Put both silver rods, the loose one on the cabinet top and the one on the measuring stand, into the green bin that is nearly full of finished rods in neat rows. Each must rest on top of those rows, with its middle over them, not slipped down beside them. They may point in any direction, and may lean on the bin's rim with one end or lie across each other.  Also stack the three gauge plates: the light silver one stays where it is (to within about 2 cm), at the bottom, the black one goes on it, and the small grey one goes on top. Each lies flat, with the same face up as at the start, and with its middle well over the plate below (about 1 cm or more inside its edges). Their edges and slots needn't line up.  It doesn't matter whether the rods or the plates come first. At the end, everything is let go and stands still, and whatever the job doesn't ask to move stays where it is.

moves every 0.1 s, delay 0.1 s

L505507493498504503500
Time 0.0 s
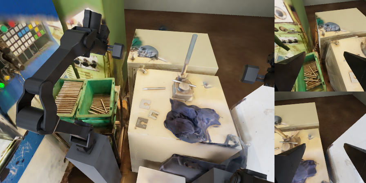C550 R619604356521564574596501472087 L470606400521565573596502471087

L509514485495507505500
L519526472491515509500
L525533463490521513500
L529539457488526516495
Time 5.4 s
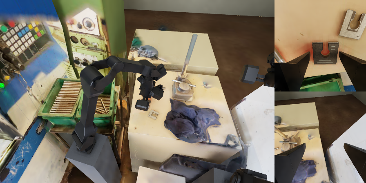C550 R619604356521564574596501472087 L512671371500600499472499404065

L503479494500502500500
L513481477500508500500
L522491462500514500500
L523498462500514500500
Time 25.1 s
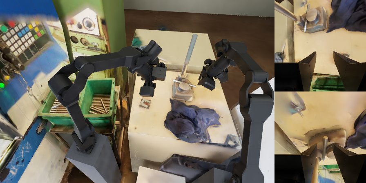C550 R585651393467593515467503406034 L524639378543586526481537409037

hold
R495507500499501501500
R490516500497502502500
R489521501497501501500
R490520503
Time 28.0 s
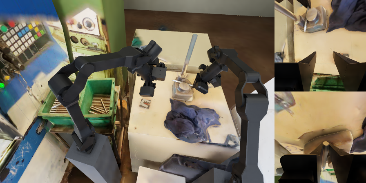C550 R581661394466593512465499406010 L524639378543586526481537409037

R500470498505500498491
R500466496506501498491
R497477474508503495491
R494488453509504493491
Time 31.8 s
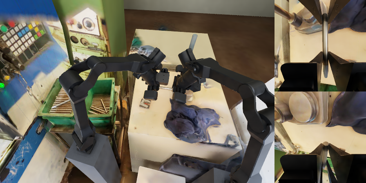C550 R547649377474591533481529406010 L529650381543586526481537409010

L499501500500500500491
L500501499500500500491
hold
R500500500501500500525
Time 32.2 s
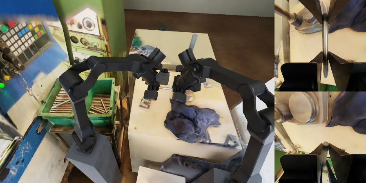C550 R547649377474591533481529406010 L530650381543586526481537409010

R499499500501500500525
R500501499500500500522
hold
R504491495 L490499503500497500491
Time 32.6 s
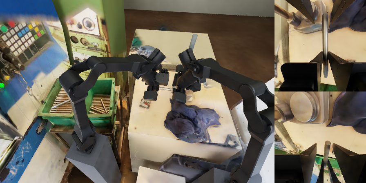C550 R547648378474590534480530407035 L529650380543587525481536409010

R507481492 L479499506499493499491
R508473489 L458501510497484499491
R508473489 L445504513495477499491
R506481492 L437507515493468499491
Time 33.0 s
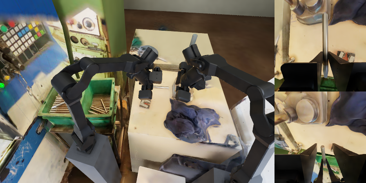C550 R550641375474590534480530407035 L518650383540587529494534406009

R503487495 L434509515492462497491
R501495497 L436512515491458496491
R500497499 L438515514491457496491
L441514513492456496491
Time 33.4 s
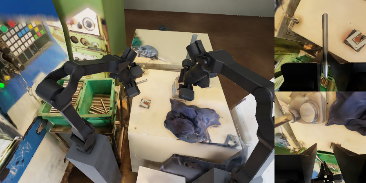C550 R551636373474590534480530407035 L493654389525590537545523414009

L441514513493455495491
L442514513494456495491
L443514513496456495491
L443514513497456495491
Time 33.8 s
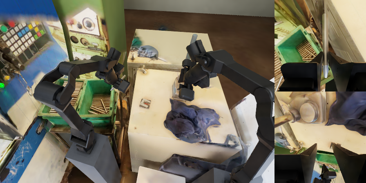C550 R551636373474590534480530407035 L469659394506592538588513454009

L443514513497455495491
L443514512498455495491
L442513513499455496491
L442514512500456497491
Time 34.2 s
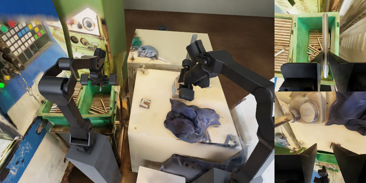C550 R551636373474590534480530407035 L446665399489594533599507515009

L442513513501456497491
L440514513502455497491
L439513514502455498491
L438515513503455499491
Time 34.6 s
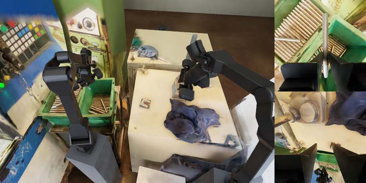C550 R551636373474590534480530407035 L423671404474594522571503570009

L437517513504455500491
L442525511504459500491
L446530509504462501491
L468533505502477501491
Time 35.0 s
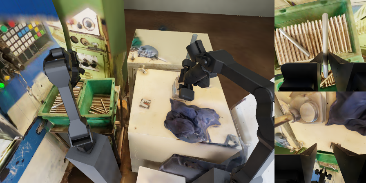C550 R551636373474590534480530407035 L399680408465593507519500598009

L485530504501489501491
L496521501500497501491
L498513500
L499504500
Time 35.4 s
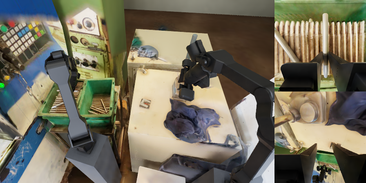C550 R551636373474590534480530407035 L393691409463593502504499600009

hold
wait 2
L500501500500500500517
L500501499500500500517
L500500500500500500516
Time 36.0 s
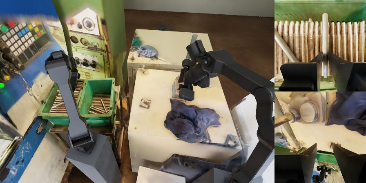C550 R551636373474590534480530407035 L392692409463593502504499600019

hold
L504491500
L508483499
L513469500501500500508
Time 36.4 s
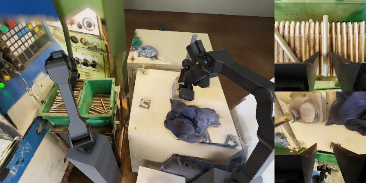C550 R551636373474590534480530407035 L393690409463593502504499600026

L516460500501500500508
L514464500501500500508
L510473499
L506483499
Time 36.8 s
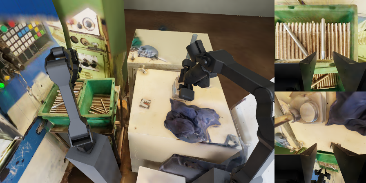C550 R551636373474590534480530407035 L399677409463593503504499600037

L504488500
L502494500
L500497500
L499498500
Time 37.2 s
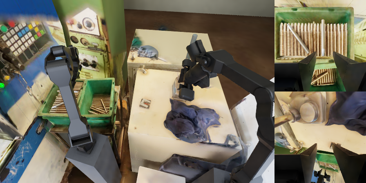C550 R551636373474590534480530407035 L400674409463593503504499600038

hold
hold
hold
hold
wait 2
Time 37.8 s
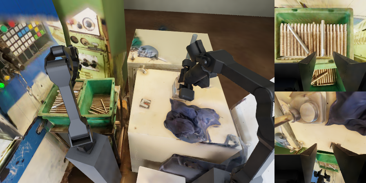C550 R551636373474590534480530407035 L400673409463593503504498600038

hold
hold
hold
hold
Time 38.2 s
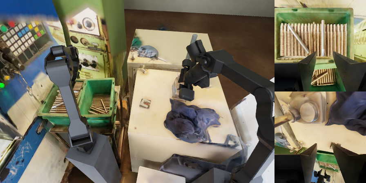C550 R551636373474590534480530407035 L400673409463593503504499600038

hold
hold
hold
hold
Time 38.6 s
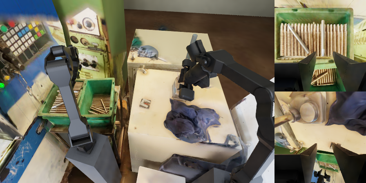C550 R551636373474590534480530407035 L400673409463593503504498600038

hold
hold
hold
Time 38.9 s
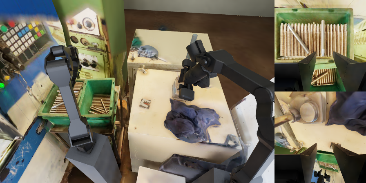C550 R551636373474590534480530407035 L400673409463593503504498600038

hold
hold
hold
hold
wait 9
done
